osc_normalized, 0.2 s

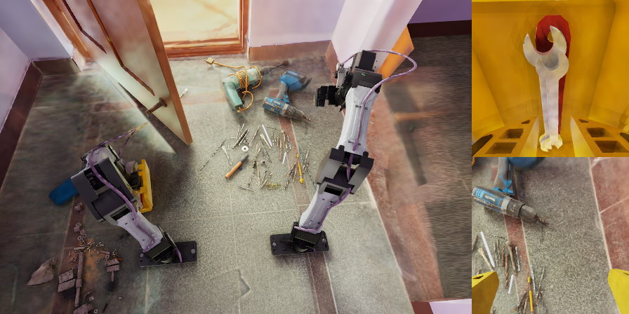R 420 -385 262, 48 -6 -87, -15 -99 -1, 94. L 233 358 33, -13 -16 -98, 17 -98 13, 26. Camera -142 -7 964, 47 -3 -88, -8 -100 -1

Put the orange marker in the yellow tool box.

[0.000, 0.000, 0.000, 0.000, 0.000, 0.000, -1.00, 0.001, 0.030, 0.138, 0.000, 0.000, 0.000, 0.47]
